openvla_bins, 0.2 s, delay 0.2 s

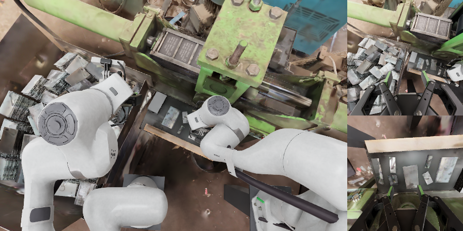R 146 39 942, 2 21 98, -91 -41 10, 73. L -170 -71 646, 5 -26 96, 99 10 -3, 88. Camera 996, 0 -25 -97

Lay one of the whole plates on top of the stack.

125 127 131 128 128 123 214 128 128 128 128 128 128 255
